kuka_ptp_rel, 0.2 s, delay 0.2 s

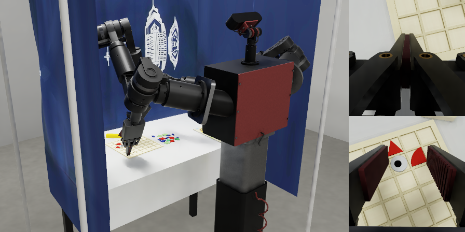R joints -32 98 85 -45 30 63 -39, 608 147 53, 28 50 -82, 93 -37 10, 44. L joints -41 73 66 -114 128 -23 46, 489 194 23, 45 -10 -89, -22 -97 -1, 0. Camera -997 1147 850, 72 -60 -34, -64 -77 0

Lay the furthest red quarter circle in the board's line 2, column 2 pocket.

R: PTP_REL {A1 4.52, A2 -1.89, A3 -0.23, A4 0.80, A5 -1.66, A6 8.62, A7 1.75}
R: GRIP(45.5)
L: PTP_REL {A1 -11.32, A2 15.62, A3 16.54, A4 0.92, A5 -12.84, A6 25.12, A7 2.49}
